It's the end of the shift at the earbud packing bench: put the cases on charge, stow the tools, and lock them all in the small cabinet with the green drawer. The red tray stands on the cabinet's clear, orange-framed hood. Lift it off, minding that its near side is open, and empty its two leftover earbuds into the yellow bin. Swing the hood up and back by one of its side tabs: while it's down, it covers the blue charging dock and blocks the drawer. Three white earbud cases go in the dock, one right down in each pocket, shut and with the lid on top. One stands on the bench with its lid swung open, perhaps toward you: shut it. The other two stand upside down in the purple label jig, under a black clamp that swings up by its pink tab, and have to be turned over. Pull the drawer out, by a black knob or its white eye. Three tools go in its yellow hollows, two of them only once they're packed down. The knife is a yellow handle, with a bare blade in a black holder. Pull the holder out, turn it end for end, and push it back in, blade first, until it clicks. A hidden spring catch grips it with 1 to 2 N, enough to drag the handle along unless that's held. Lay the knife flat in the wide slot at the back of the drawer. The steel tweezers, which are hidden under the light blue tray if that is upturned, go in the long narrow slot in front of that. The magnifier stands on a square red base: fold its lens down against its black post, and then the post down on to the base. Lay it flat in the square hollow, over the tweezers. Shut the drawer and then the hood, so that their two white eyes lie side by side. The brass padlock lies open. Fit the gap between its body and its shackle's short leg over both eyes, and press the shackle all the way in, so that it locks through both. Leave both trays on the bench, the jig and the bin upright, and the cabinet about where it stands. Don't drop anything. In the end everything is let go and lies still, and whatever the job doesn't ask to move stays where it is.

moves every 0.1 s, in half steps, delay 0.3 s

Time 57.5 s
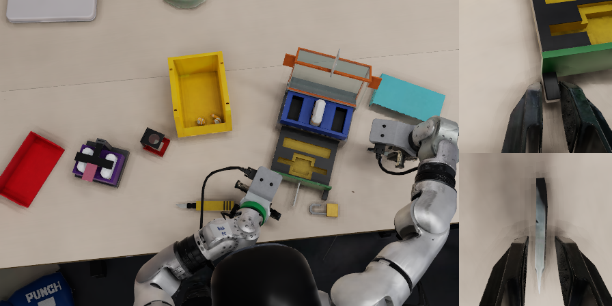C574 R589733319483598505528500596022e579675275 L523731305534563570590501456014e468703253

R500504498 L501500496
R500504498
R500504498
R498504498
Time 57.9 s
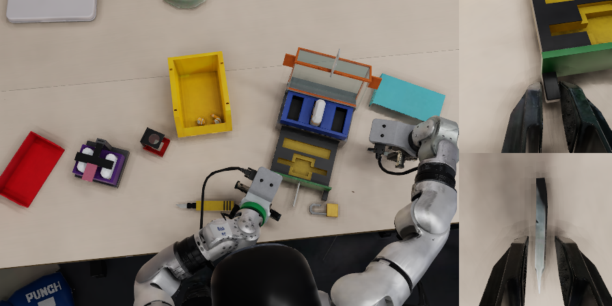C574 R589733319483598505528500596022e579675275 L522731304534563570590501455014e468703253

R498504498
R500504498
R500504498
R500504498
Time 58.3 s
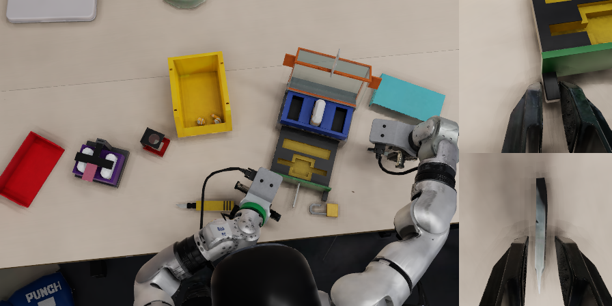C574 R589733319483598505527500596022e578675275 L522731304534563570590501455014e468703253

R500504498
R498504498
R498504498500500500478 L502500500500500498514
R500504498500500500478 L502500500500500498512
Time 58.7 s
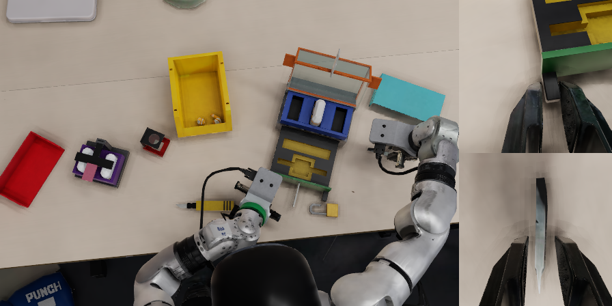C574 R589733319483598505528500596022e579675275 L522731304534563570590501455014e468703253

R500504492496500501491 L500500502500500500509
R500504492496500501493 L497500504
R498504491496500501493 L497500504
R498504491496500501493
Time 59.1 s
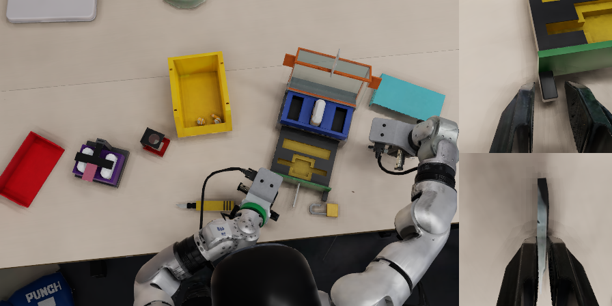C574 R590733320483598507528497596008e579675275 L523731304535563569589500455024e468703253

R500486492 L490476498500496500500
R499470494 L481452492500492500500
R482458497 L461444482500482498500
R469446504506502501493 L441454477500472500500
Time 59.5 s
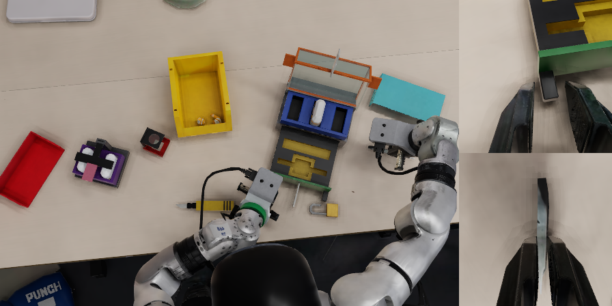C574 R590733319483598505528500596008e580674274 L522731304534564569590500456024e468703252

R464452505507500503493 L443468477500472500500
R437460508507498505493 L437472488502472500500
R428464505507500505493 L427478496502470500500
R435466502506502503493 L433482499500474500500
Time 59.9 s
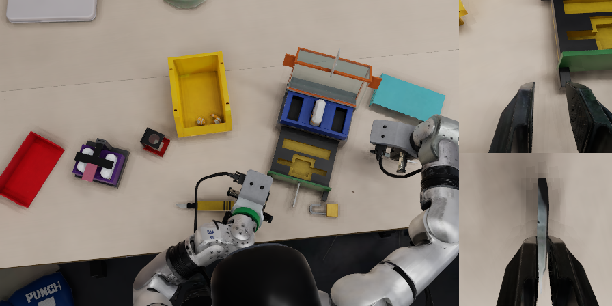C574 R587727316485599502527502596008e583671271 L515723301524563573595500469024e466704249

R433472501507502503493 L434484506500474498500
R430476503507502503493 L426488512500472498500e489504482
R432476503508502502493 L428490513500472500500e491504482
R432480503508502502493 L425490518502470500500
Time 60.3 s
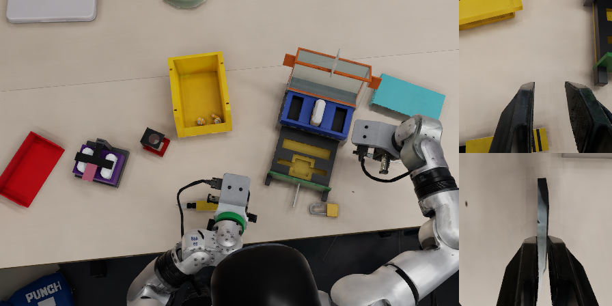C574 R576724314484599501527503596008e585669269 L503719301512563577599500484024e464705246

R431484501508502502493 L423492522502470502500
R433488499506502501493 L423494522500470502500
R431490499 L426496526498470500500
R429492499506502501493 L424494534498468500500
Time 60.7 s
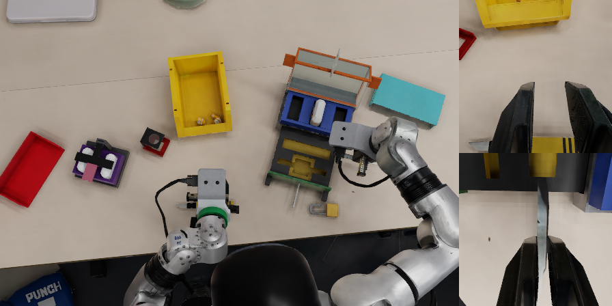C574 R564723313484599503527502596008e584670271 L490717304498562579600500502024e461705244

R439492499506502501493 L431496532500470500500
R449496500506502499493 L438496535500472500500
R458496506506502499493 L447498535500474500500
R462498507508502500493 L450496535500474502500
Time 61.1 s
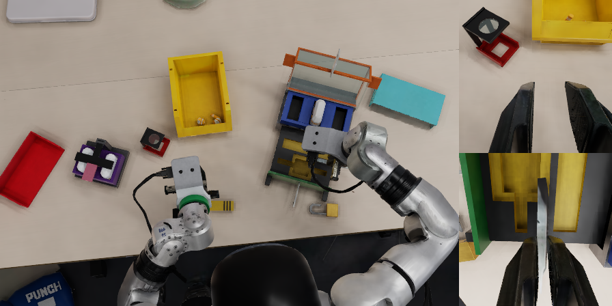C574 R551724311482598501526503596008e580673274 L478716310484562577598500520024e459703246

R471494511508502500493 L458498529500478502500
R482492511508500500493 L470498519500486502500
R486492511508500500493 L474498517500488502500e512500510
R486492511510500500493 L478498518502490502500e514502511
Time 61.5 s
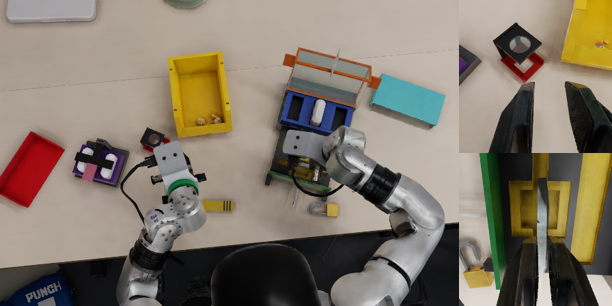C574 R544726309483598501527504596008e576675277 L471715315474562574594499533024e460702249

R483492513510500502493 L478496518501490504500
R485490513508500502493 L477496516501490506500
R487490514508500502493 L483496515499492504500
R489490514508502500493 L483498513500492502500
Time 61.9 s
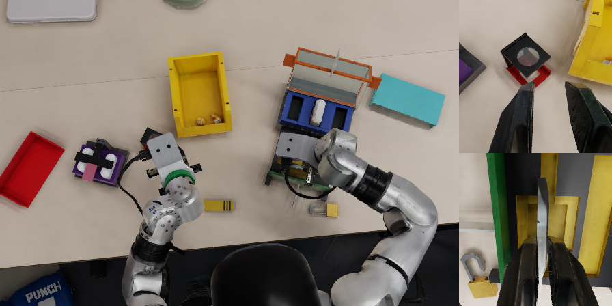C574 R541727309483599501527504596008e574677278 L468715318470562572592499539024e461702251

R489492514508502500493 L483498513502492502500
R491490515508502502493 L488496510502494502500
R497488516508500502493 L491496506
R499486514508500502493 L495496503
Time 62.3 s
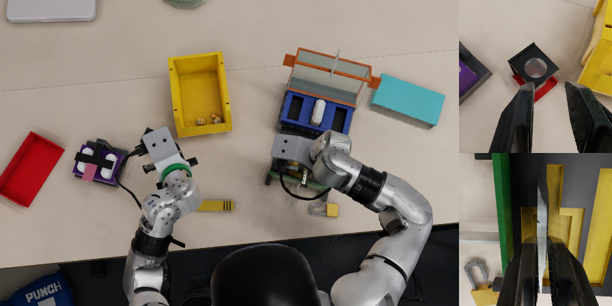C574 R539728308483599501527504596008e573677279 L466715320467563570590500543024e462701253

R499486514508500502493 L495496503
R499486514508502502493 L495496503
R499486514508502502493 L493496503
R498488512508500502493 L496496501
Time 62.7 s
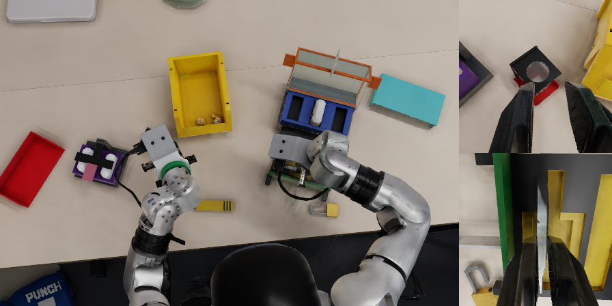C574 R539728308483599501527504596008e573678279 L465715321466563570590500544024e462701253

R498490510
R499494506
R499496504
hold
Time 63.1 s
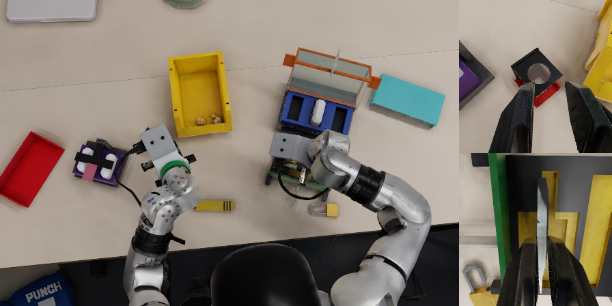C574 R539727310483598504527501596008e573677279 L465715321465562570590500544024e462701253

hold
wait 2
R500506502498500498493 L497512506500500500476
R499510504 L494522511500502500476
R502516502 L492534511500502500489
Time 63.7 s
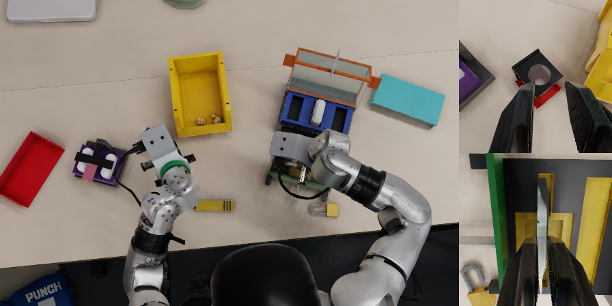C574 R539726310483598505527500596008e573677279 L465715321465562570590500544024e462701253

R502518498496502497493 L495538507
R503518496 L495540503
R503518494 L493538503
R503518494 L489536504
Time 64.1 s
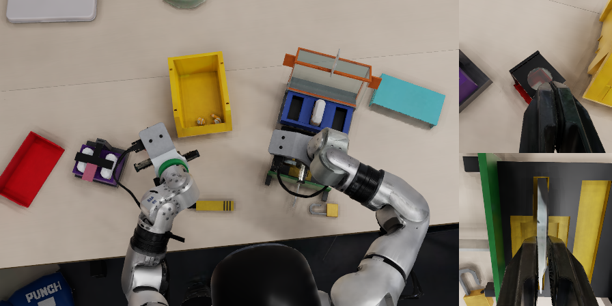C574 R539727311483598505527500596008e572678280 L463719323466561571590500543000e461701253

R501516494 L487530504
R502518492 L485524503
R500518488 L492516500
R498518487 L492514500
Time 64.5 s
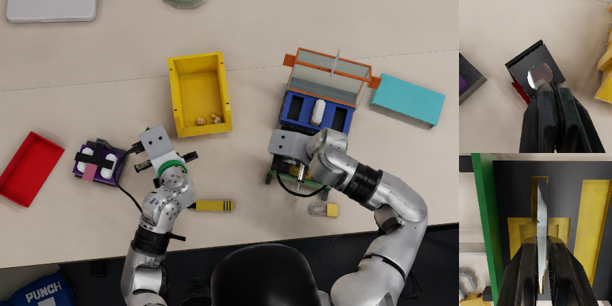C574 R539728312484598507528498596008e572678280 L462724324466561571590500543000e461701251

R499518485494500499493 L489514502
R499518484494500499493 L485514503
R499518484492498500493 L485512503
R497518481492498500493 L489508502
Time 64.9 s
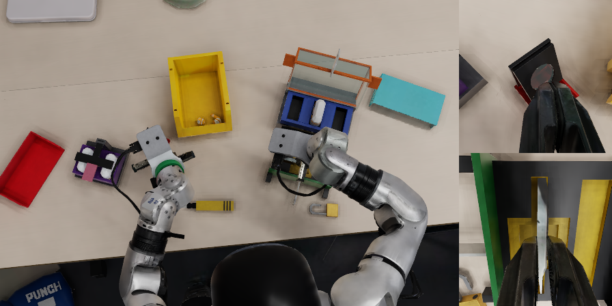C574 R539728313484598508529497596008e572678280 L460726325466561571590500543000e460701251

R497518481492498500493 L496504501
R499518482492498500493
R497518481490498500493
R497518481490498500493
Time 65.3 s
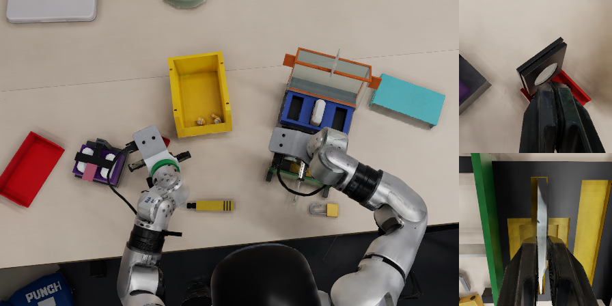C574 R539728313484598509529496596008e572678280 L458727325466562571590500543000e459701251

R499518482490500498493
R497518481492500498493
R498518479492498498493
R497518481492498498493
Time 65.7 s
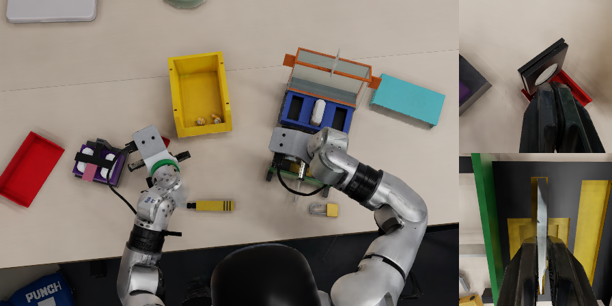C574 R539728314484598509529496596008e572678280 L458727325466562571590500544000e459701251

R498518479490498500493
R499518482490498500493
R499518482490498500493
R500518480490498500493
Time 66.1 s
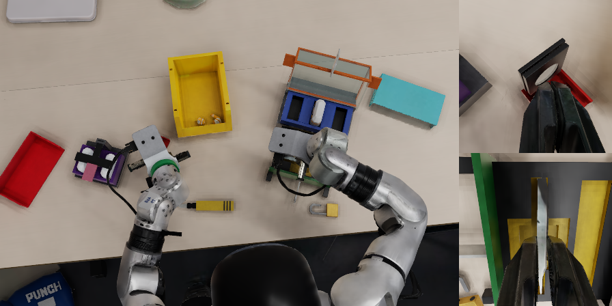C574 R539728314484598509529496596008e572678280 L458728325466562571590500544000e459701251

R498518479490498498493
R498518479492498498493
R500514480490500498493 L509482496494500499500
R498512479490500500493 L520464490491500496500
R498508479490500500493 L518448491478502488500
R499506482492498500493 L509444496469504482500
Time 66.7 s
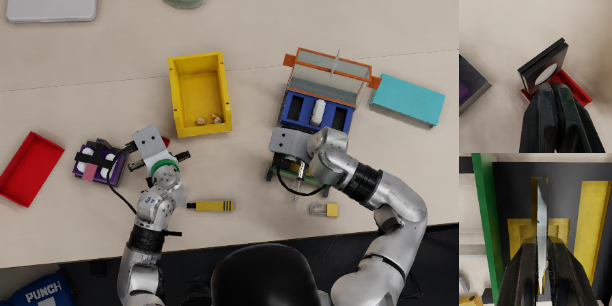C574 R539728314484598509528496596008e572678280 L458727325465562570590501544000e460700253

R499502484492498498493 L487462504465504481500
R500500488 L473486505468504484500
R500498488 L460504507476502487500
R500496490 L461510511484502489500
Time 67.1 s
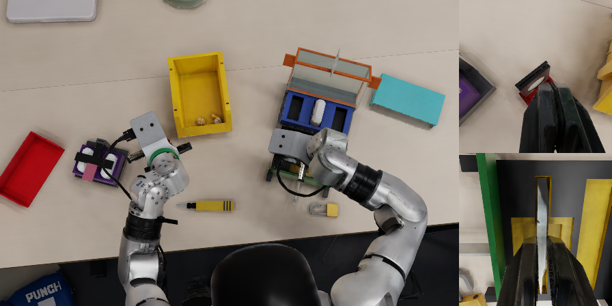C574 R539728312484598507528497596008e572678280 L460716326470573562590501543000e460695259

R498498489 L465512514488502490500
R498502491 L462512515489502494500
R500504492 L472522509490502498500
R500504492 L485532503494502499500
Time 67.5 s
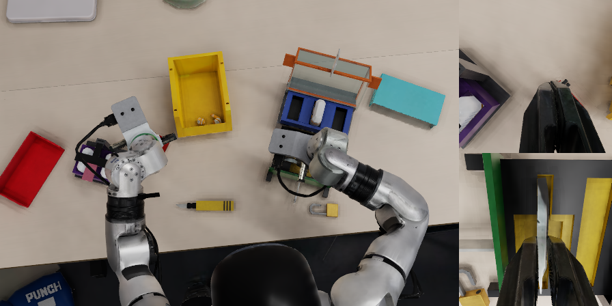C574 R539727312485599507528497596008e572677280 L453717328476581553591499542000e457687264

R500506492 L505526495
R500506492 L518512491
R499504494 L529502487
R501502496 L533494488
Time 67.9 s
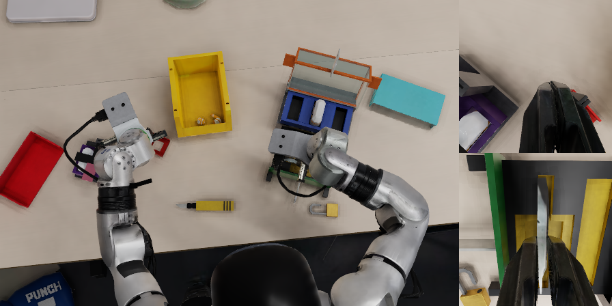C574 R539727312485599506528498596008e572677280 L450722329477584550591501541000e456685265

L535494488
L537496489
L537502489
L533506488
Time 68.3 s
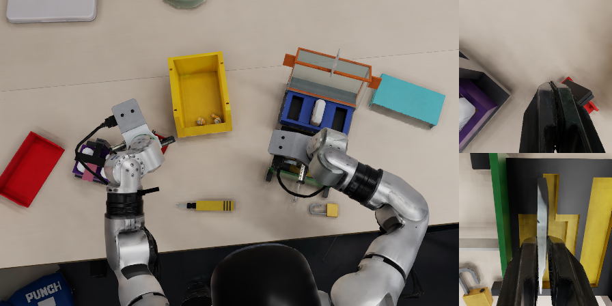C574 R539727311485599505528500596008e572677280 L455722326476583550591502541000e458689264

L522504492
L515506495
L515510495
L517514495
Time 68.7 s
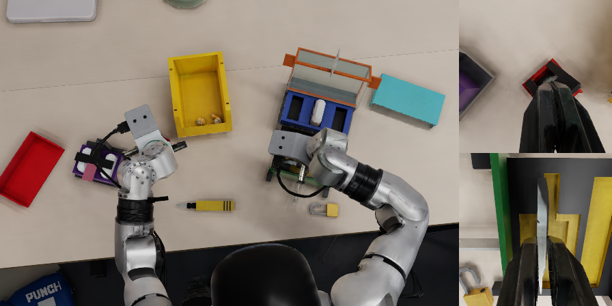C574 R539727311485599505528500596008e572677280 L460724324476583550591501541000e460692262

L511508498
L507508497
L507510497
L509514498
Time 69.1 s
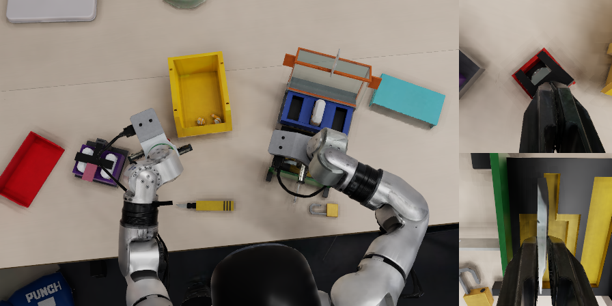C574 R539727311485599505528500596008e572677280 L462726324477583550591500542000e461694261

L509514498
L507512497
L504506499
hold
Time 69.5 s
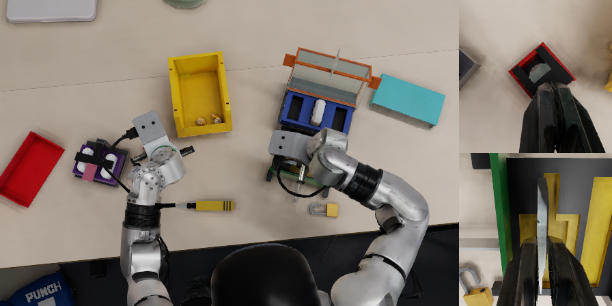C574 R539727311485599505528500596008e572677280 L463728323477583550591500542000e462695261

hold
hold
R501502504 L502490500
R504502511498500502493 L502478500
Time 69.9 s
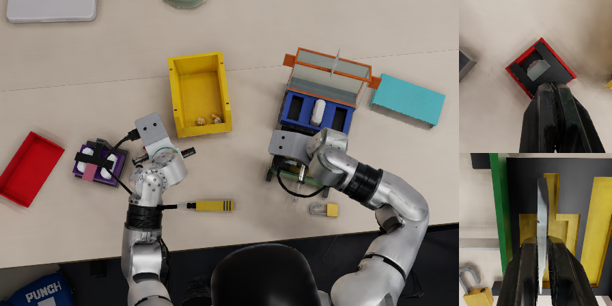C574 R539727311485599505528500596008e572677280 L463729323477583550591500542000e462695260

R502502509 L502472500
R501500504 L504468501
R500504500 L504478501
R500508500 L504488501
R500512500 L504494501
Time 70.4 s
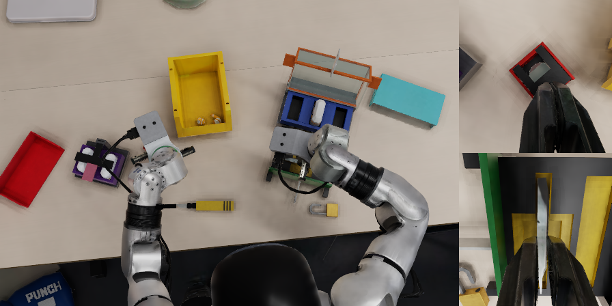C574 R540727313484599504528501596008e572677280 L463725323476583550591501542000e462695261

R498516498 L504494501
R498516498 L504496501
R498514498 L504496501
R497510493 L504496503
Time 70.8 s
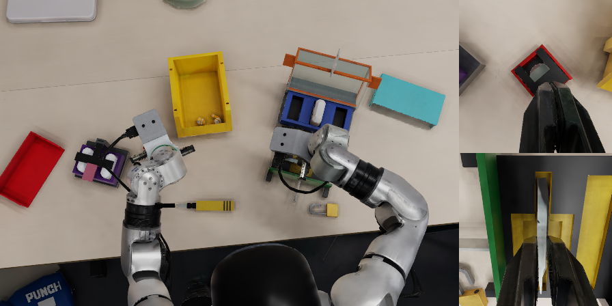C574 R540729312484599503528501596008e572677280 L463724323476583550591501542000e462694261

R494506487
R493504484
R494502489
R497500493
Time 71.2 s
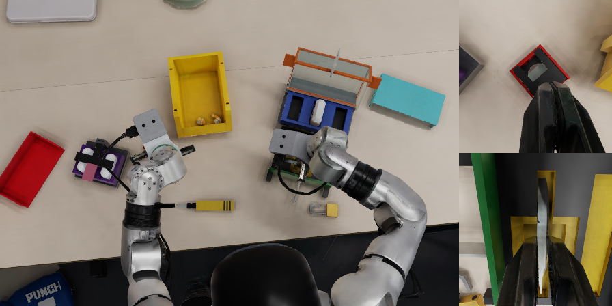C574 R540730312485599504528500596008e571678280 L463724323477583551591500541000e462694261

R497500495
R497502495
R496502497
R498502498
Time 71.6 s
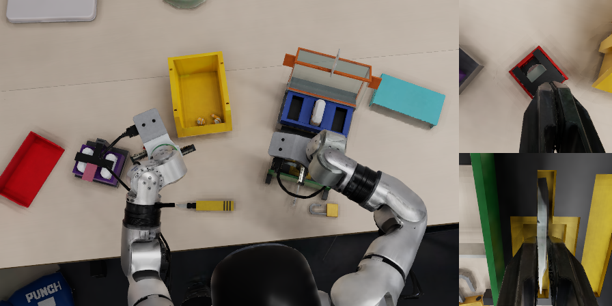C574 R539730311485599504528500596008e572679279 L463724323477583551591500541000e462694261

hold
hold
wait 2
R498500500500500500514
R498500500500500500508
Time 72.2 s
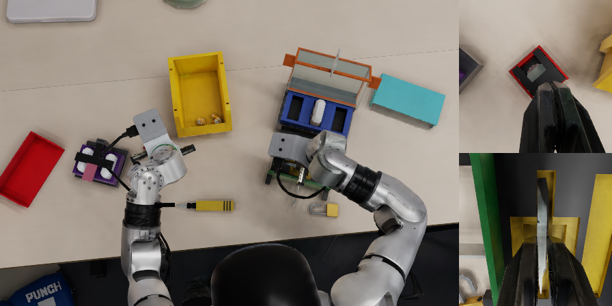C574 R539730311484599504528501596008e572679279 L463724323477583551591500541000e462694261

hold
hold
hold
hold
R502480500 L500486488513504494500
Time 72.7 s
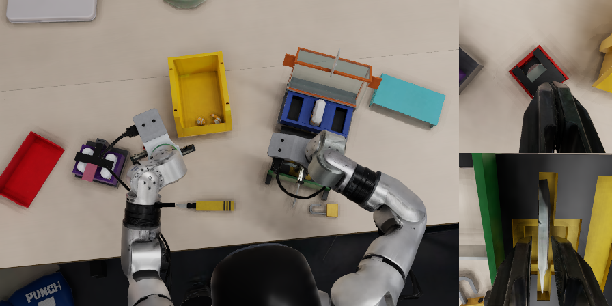C574 R539731310484599504528501596016e572678280 L463724323477583551591500541000e461695260

R500462500 L500474478525510488500
R480446510503496507500 L503460472536516484500
R460446519501494515500 L505450476540518483500
R438458515502490521500 L510454480536516482500
R425472508503488525500 L507458483533514486500
R420478503505486527500 L505464483529512487500
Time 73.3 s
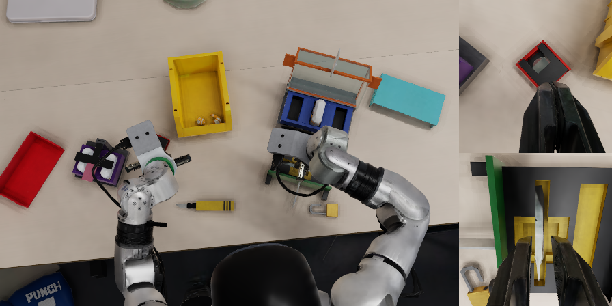C574 R536723312481598505526500597016e571676281 L463720318487575564593487534000e458699253

R418482494505488527500 L499468482527510489500
R419486485505490525500 L497468481527508489500
R419490474503488525500 L496470481526508491500
R447492482503494517500 L494478487519506496500
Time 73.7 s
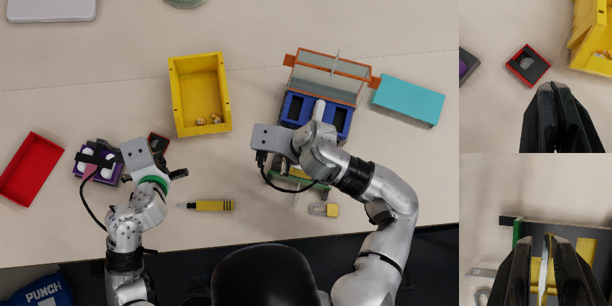C574 R522719312466594504518502598016e566677283 L465714315500564577594473522000e455701244

R448498476503492517500 L492476488519504496500
R443502469504492519500 L495476485520506492500
R431504458506490523500 L494474478522506490500
R452500473505494517500 L492480486517504495500
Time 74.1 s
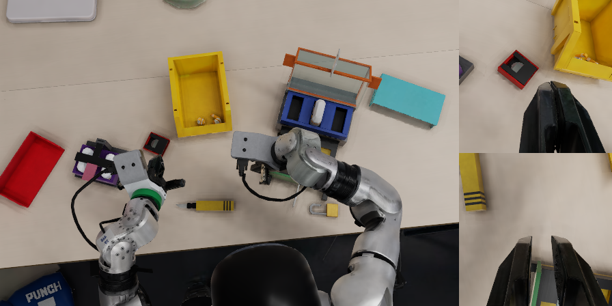C574 R511718308454589504513503599016e562682283 L466710312508553584593465513000e453703237

R459504470505494515500 L492480486517504495500
R462510464505492515500 L493480484517506495500
R459514458503490515500 L494482480517506495500
R464508467506492513500 L493482484517504495500
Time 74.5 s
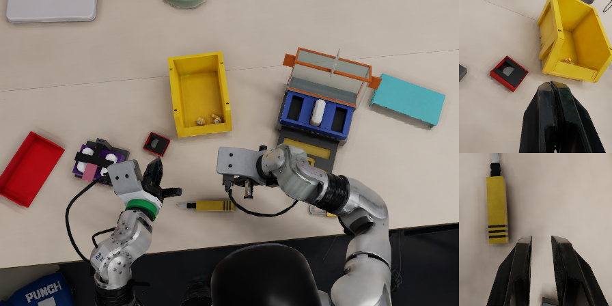C574 R501720302445583503508502600016e559688280 L466706310515543589591459505000e453703231

R474506479504494509500 L494488491513502498500
R481506480505496507500 L494490491511502498500
R485508481505496507500 L494490489511502496500
R486508479503494507500 L492492486511502496500
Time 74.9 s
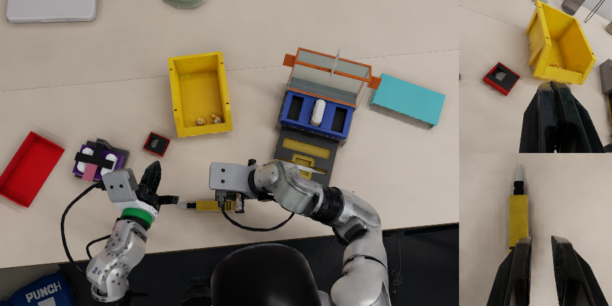C574 R495722295438578500503503600016e558693277 L466703307520534592589455497000e453703226

R487506481503494505500 L494492487509502498500
R487506483503494505500 L494492489509502498500
R487508481503496505500 L494494489509502498500
R487508481503496505500 L492494488509500498500
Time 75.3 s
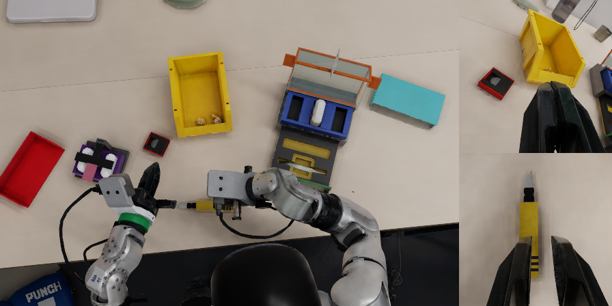C574 R494723293435576500502502600016e557696275 L466701306523527593587452492000e454703223

R489504484503496505500 L494496491
R492502490 L495498493
R493500493 L495504495
R495500493 L495506495
